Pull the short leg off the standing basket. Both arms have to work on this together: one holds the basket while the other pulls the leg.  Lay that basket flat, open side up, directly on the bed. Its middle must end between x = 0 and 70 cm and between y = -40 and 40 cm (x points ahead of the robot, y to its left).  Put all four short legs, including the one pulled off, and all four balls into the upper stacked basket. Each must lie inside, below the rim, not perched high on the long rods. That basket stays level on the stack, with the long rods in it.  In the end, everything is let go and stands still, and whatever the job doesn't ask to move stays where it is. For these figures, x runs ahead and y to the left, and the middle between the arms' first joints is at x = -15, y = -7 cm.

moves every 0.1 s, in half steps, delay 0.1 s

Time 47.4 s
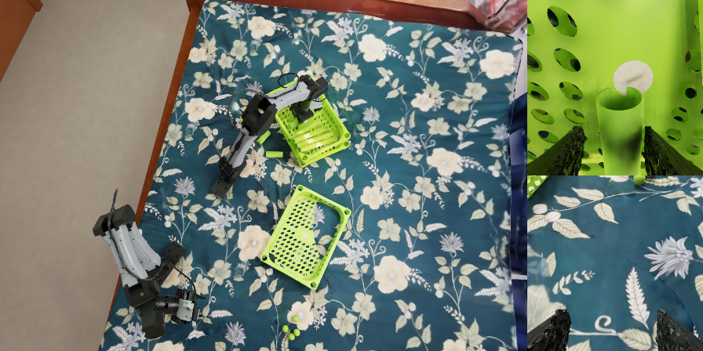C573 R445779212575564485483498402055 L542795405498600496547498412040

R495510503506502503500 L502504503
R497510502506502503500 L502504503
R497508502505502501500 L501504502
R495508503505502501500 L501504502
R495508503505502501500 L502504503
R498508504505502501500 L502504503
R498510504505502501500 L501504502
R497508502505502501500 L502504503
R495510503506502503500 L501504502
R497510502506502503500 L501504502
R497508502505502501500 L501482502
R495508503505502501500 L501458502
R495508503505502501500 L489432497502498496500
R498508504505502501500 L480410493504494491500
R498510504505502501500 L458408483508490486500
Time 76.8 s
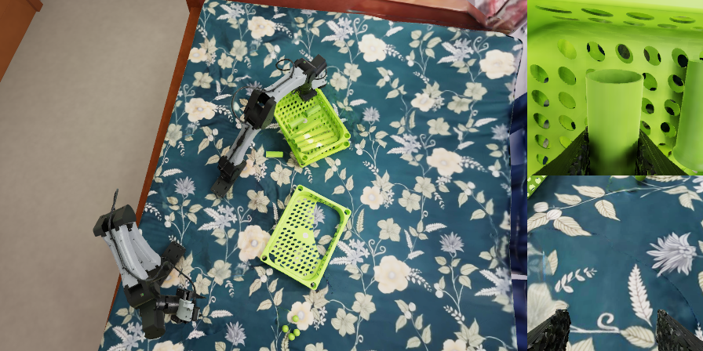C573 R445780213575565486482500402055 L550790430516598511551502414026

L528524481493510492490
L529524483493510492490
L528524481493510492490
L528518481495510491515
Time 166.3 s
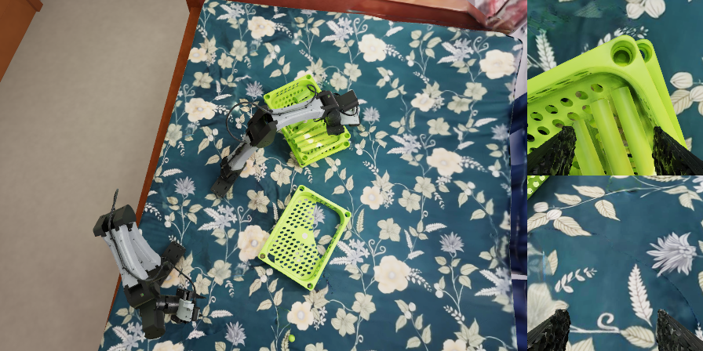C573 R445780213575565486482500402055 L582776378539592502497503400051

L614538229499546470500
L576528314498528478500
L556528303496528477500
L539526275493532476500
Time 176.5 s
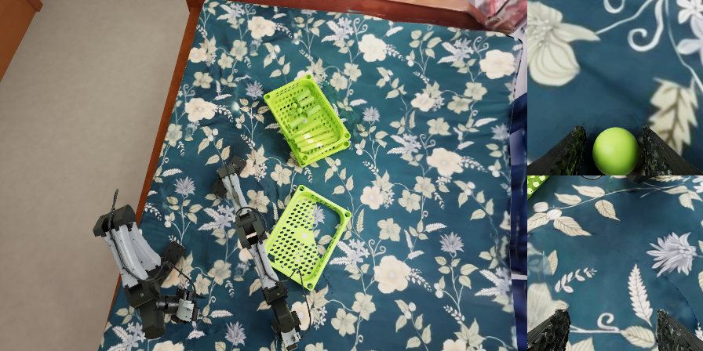C573 R445780213575565486482500402055 L525812176528557423406500466036

L498506504503502501492
L498506504503502501492
L498506504503500501492
L498506504503500501492
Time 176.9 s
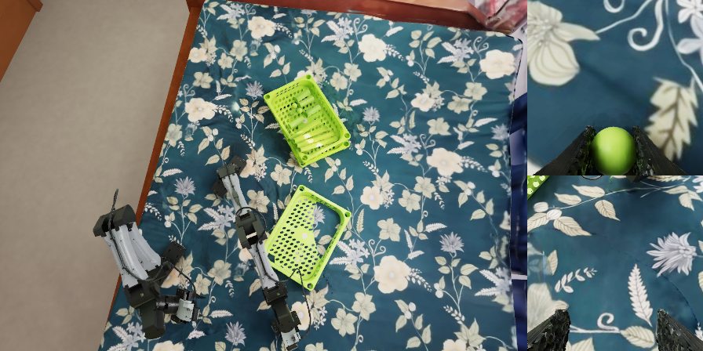C573 R445780213575565486482500402055 L525812176528557423406500466025

L498506504503500501492
L498506504503500501495
L498506504503502501495
L494500513503502501506
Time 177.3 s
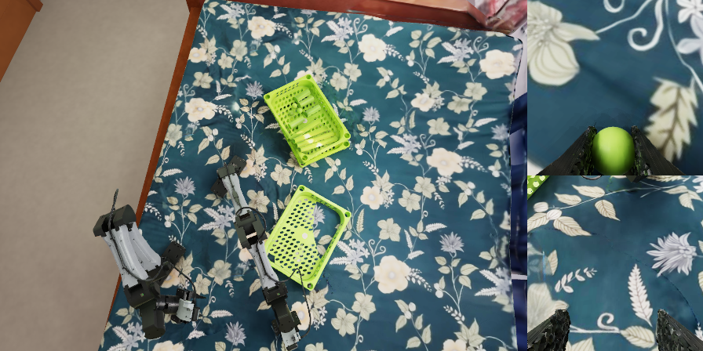C573 R445780213575565486482500402055 L525812176528557423406500466024

L490492522
L488482542504498502500
L485472557506496503500
L487462573506492503500
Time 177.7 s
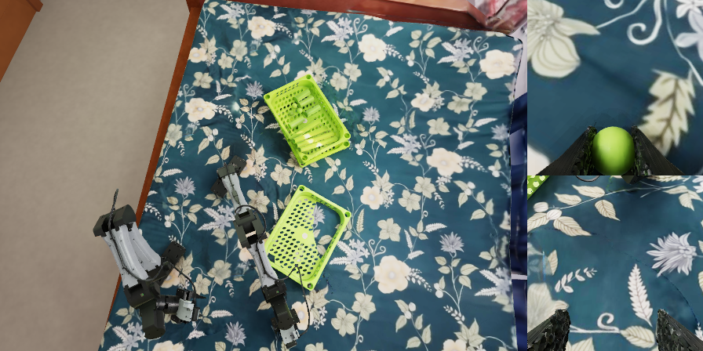C573 R445780213575565486482500402055 L524812179528557423406499466024

L492450577505490501500
L501440581503486501500
L510428580500482500500
L516418583497478499500
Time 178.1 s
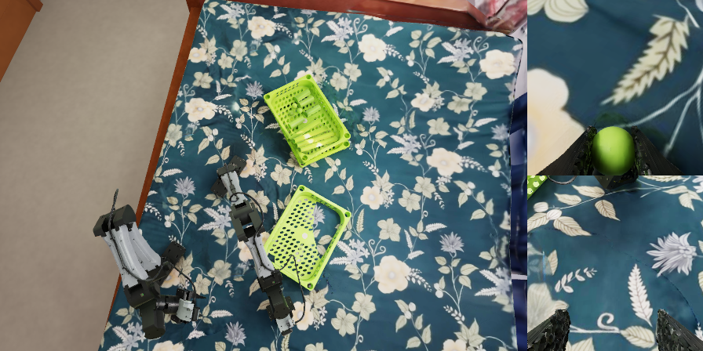C573 R445780213575565486482500402055 L519812192527564428407499464024

L520408581495476499500
L525402578492476495500
L531398580491474496500
L533404583491474496500
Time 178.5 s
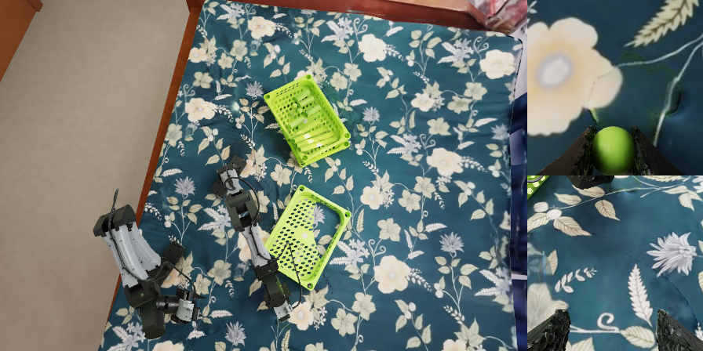C573 R445780213575565486482500402055 L518808205531568434410500457024

L529410585494474497500
L528416588495472499500
L525420590496472498500
L523424591497474499500
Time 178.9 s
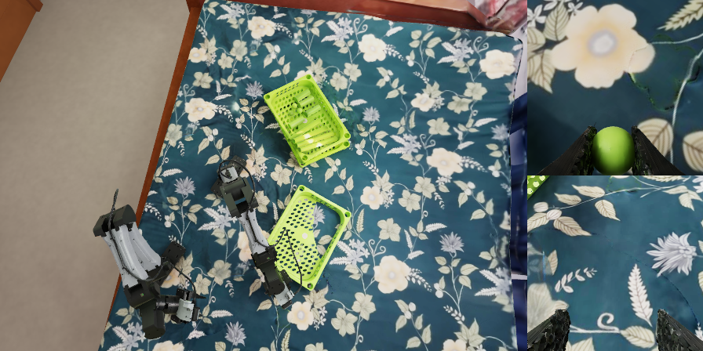C573 R445780213575565486482500402055 L519801218536570438414500449024

L523428593497474499500
L525432597497472499500
L523436598497472499500
L521440599498474501500
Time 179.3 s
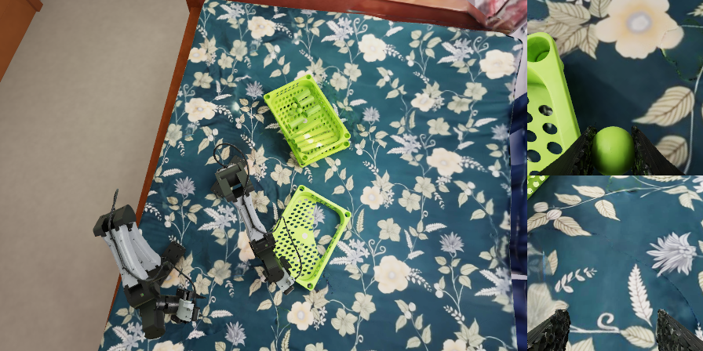C573 R445780213575565486482500402055 L520796231541572444419499441024

L519442600498474501500
L517446599498474501500
L516450602500474500500
L514452603501474502500
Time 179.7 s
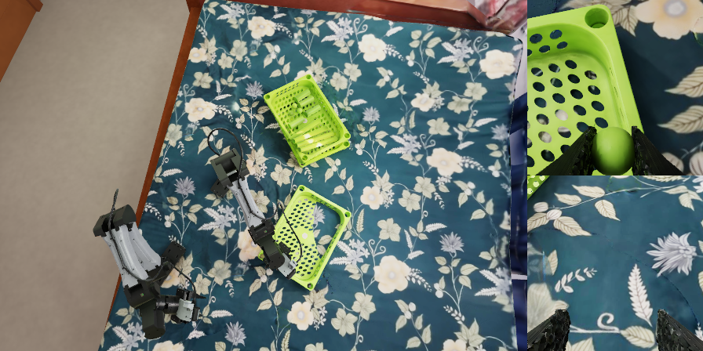C573 R445780213575565486482500402055 L521791245544574450426499433024

L514454603501474502500
L513458606501474502500
L510460608501474502500
L509464606501476502500
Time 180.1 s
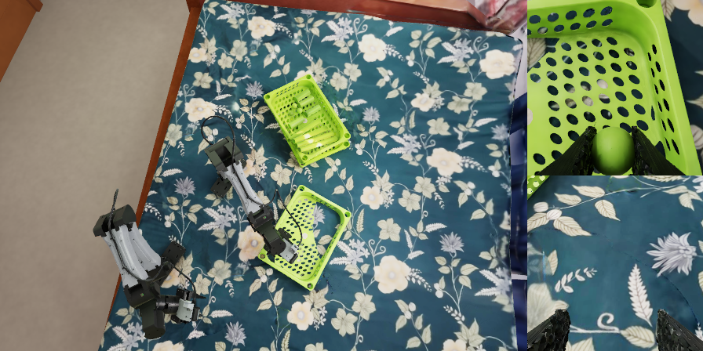C573 R445780213575565486482500402055 L522787258547577456433498426024

L509464606501476502500
L507466607502476503500
L504468605502478503500
L501472604502478503500
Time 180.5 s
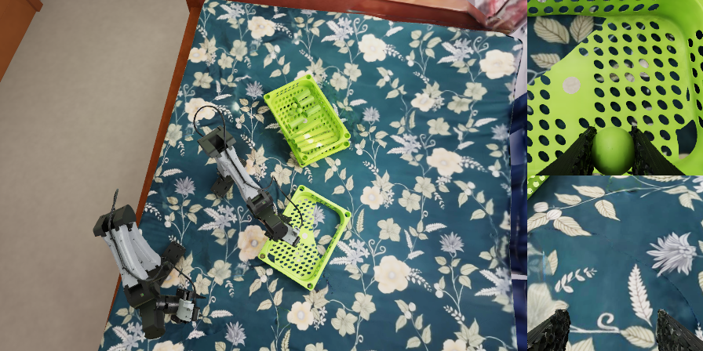C573 R445780213575565486482500402055 L524784273549578462441498419024

L497474606501480506500
L495476603501480506500
L494476601501482509500
L489478599501484509500
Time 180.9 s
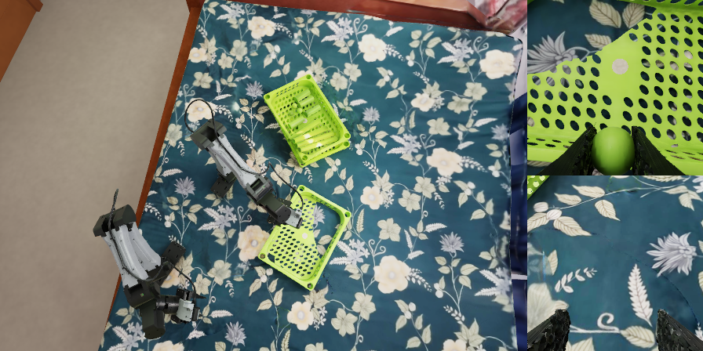C573 R445780213575565486482500402055 L526780288552580470452499412024

L487482596501486509500
L484482595502488508500
L482482592502490508500
L482482592502490508500
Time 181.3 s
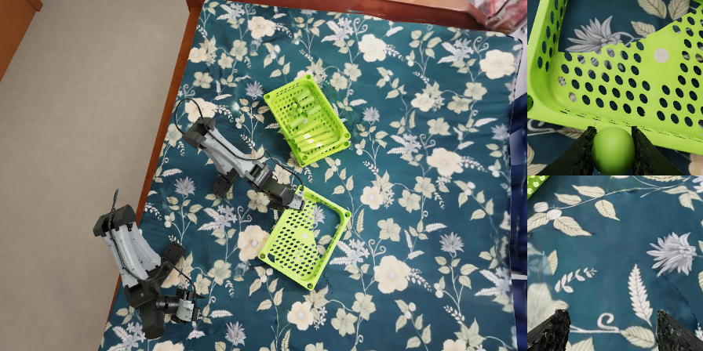C573 R445780213575565486482500402055 L527777303552582477463498407024

L481482590501490509500
L482478587500490507500
L485474585500492507500
L488468582498494504500
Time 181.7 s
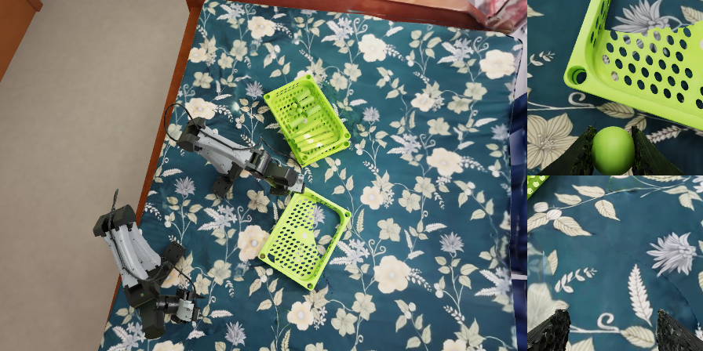C573 R445780213575565486482500402055 L526777319549586485474498404024

L491462580497494502500
L494456576497494499500
L494454573496496498500
L494456573496496498500
